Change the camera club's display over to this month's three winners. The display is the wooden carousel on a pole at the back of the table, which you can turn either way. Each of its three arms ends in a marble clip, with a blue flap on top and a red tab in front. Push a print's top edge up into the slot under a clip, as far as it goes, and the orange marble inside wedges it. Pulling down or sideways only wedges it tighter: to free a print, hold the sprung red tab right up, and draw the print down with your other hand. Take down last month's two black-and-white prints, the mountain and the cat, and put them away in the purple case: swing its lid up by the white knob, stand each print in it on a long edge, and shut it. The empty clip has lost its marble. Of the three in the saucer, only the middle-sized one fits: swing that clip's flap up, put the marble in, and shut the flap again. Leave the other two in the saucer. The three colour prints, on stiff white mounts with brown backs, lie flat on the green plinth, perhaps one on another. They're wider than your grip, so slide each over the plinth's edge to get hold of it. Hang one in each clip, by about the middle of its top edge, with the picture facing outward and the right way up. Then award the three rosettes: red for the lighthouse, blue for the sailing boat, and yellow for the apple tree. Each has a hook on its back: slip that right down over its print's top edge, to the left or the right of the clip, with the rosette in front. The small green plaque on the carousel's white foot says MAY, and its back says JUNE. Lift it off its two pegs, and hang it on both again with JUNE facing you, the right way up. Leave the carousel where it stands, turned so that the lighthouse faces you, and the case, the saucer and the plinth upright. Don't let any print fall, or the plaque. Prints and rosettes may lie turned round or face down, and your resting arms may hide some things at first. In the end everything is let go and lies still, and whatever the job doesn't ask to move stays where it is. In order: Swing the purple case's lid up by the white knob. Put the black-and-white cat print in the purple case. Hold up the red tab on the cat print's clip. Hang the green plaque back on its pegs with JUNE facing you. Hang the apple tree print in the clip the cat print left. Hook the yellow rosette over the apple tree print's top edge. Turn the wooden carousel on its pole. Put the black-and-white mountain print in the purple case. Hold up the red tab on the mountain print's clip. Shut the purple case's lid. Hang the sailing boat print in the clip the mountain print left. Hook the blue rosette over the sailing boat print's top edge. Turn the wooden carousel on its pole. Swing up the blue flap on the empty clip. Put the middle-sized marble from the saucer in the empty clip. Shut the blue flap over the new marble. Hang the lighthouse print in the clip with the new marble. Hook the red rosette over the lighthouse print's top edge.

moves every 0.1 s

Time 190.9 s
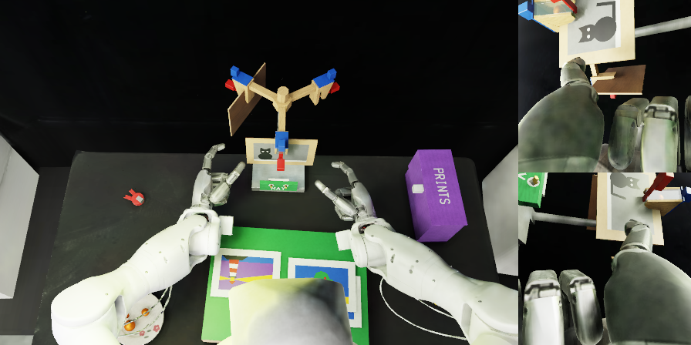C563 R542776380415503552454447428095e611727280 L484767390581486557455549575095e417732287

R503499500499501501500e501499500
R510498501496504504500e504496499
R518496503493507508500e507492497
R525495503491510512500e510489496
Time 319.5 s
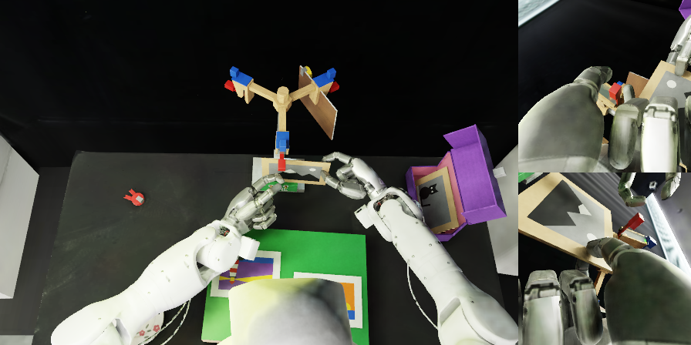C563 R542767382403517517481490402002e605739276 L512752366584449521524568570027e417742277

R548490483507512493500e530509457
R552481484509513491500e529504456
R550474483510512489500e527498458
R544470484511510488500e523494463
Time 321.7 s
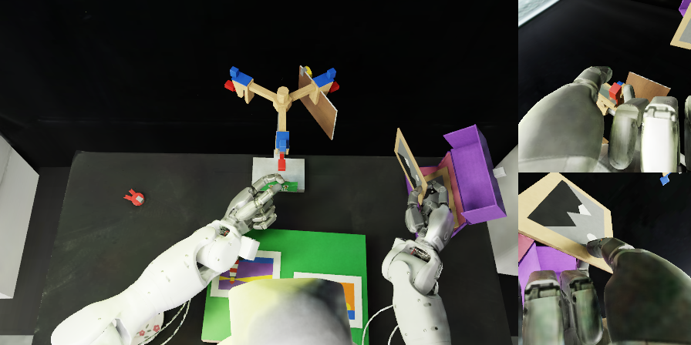C563 R602764367487516598401503486002e592764236 L512752366584450521524568570027e417742277

R536524466499524509500e470511481
R520515478499514506500e482505489
R507506492500505502500e494502496
R501501498
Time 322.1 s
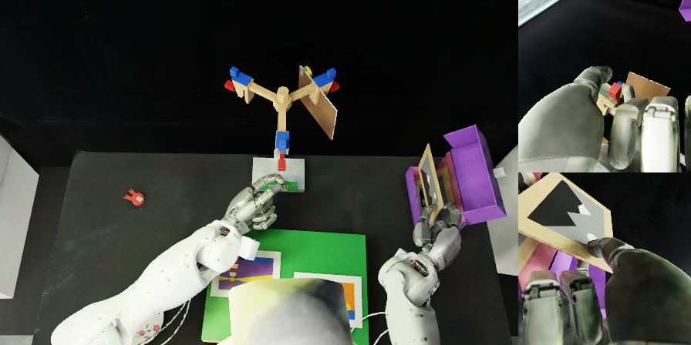C563 R610769359503516599400496504002e584766232 L512752366584450521524568570027e417742277

hold
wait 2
R501505500500500502500
R502509500500500504500
R502510500500500505500e480505500
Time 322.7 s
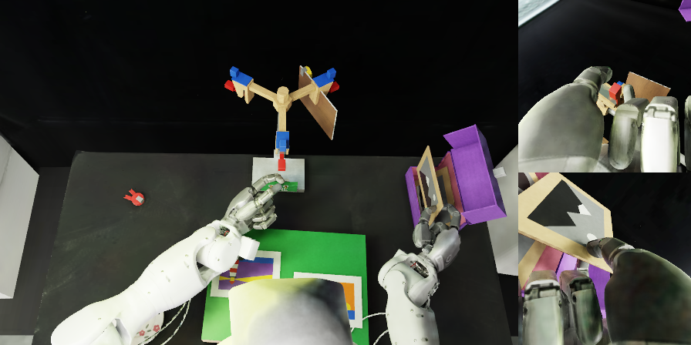C563 R610772359503516599400493504002e583767232 L512752366584450521524568570027e417742277

R502509500500500504500e474506501
R501509500499500504500
R502508500500500503500
R501506500500500503500e488502501
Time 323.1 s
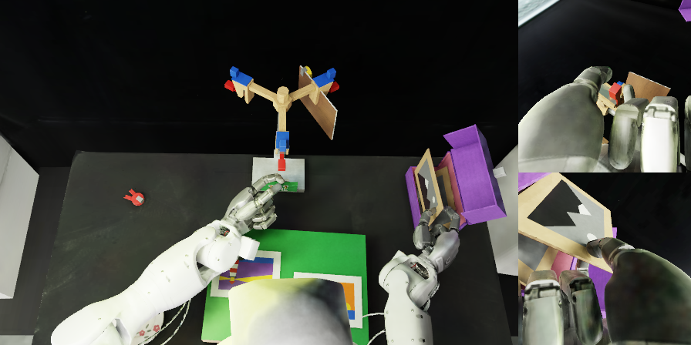C563 R611776359502517599401487504002e577768232 L512752366584450521524568570027e417742277

R501505500e487502501
R500505500500500502500
R501505500500500503500
R501505501
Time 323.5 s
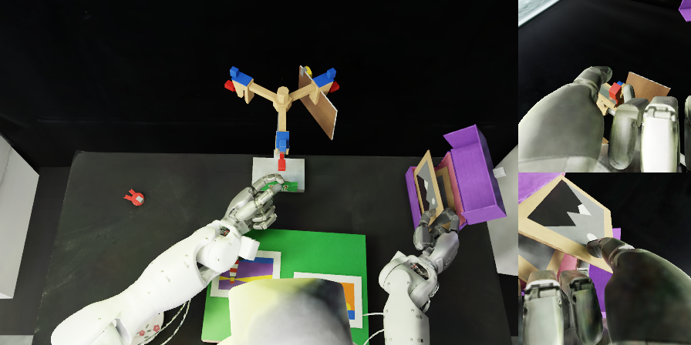C563 R611778359502517599401484504002e574769232 L512752366584450521524568570027e417742277

R501504501500499502500
R501504500
R501504500500500501500
R501503500
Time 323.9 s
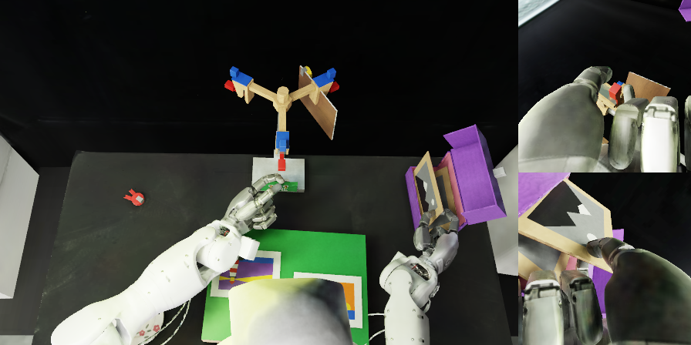C563 R612779359501517599402482504002e574769233 L512752366584450521524568570027e417742277

R500502500500500502500
R501503500
R501504500
R500503500500500502500
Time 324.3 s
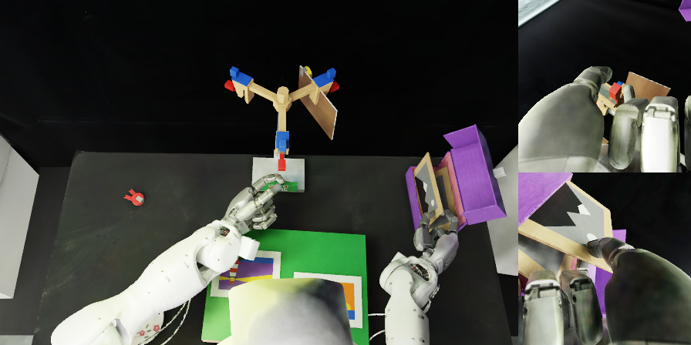C563 R612781359500517599402480504002e574769233 L512752366584450521524568570027e417742277

R500503500
R501503500
R501503500500500502500
R501503500
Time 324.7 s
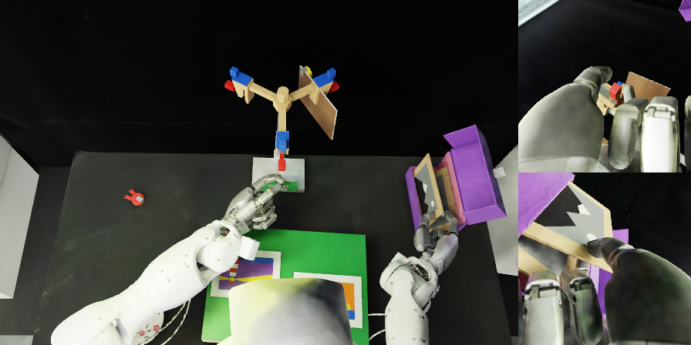C563 R612782359500517599403478504002e573769233 L512752366584450521524568570027e417742277

R500502500
R500501500500500500514
R500501500500500500514
R500500500500500500509
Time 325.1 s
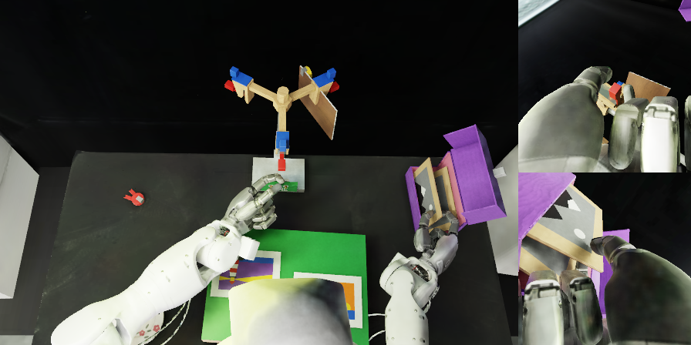C563 R612782359500517599403478504011e573769233 L512752366584450521524568570027e417742277

R500500500
hold
hold
R500500489e501499489
R500497463e502496463
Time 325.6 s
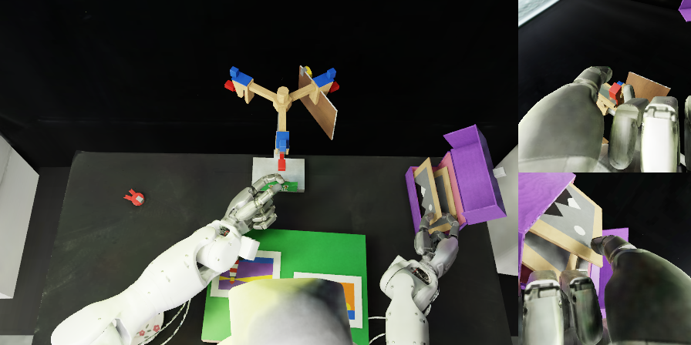C563 R612782354500517599403478504011e573768229 L512752366584450521524568570027e417742277

R500493447e503491446
R499494457e502490457
R500497482e501495482
R501499497
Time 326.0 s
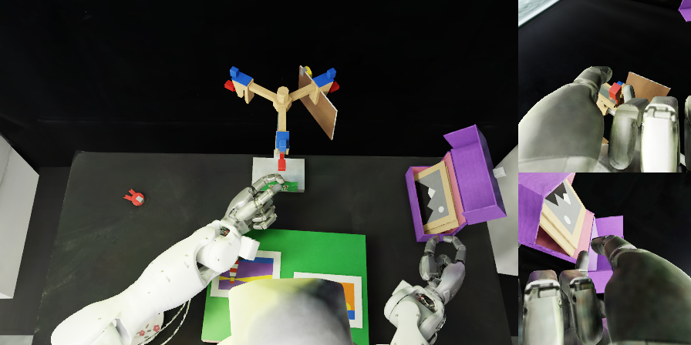C563 R612780341500517599403478504011e574766215 L512752366584450521524568570027e417742277

hold
hold
hold
R500500500500500500540
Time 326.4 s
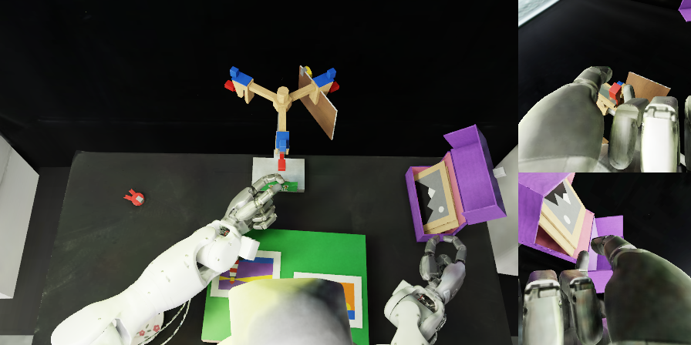C563 R612780341500517599403478504022e574766215 L512752366584450521524568570027e417742277

R500500500500500500540
R500500500500500500540
R500500500500500500540
R500500500500500500532
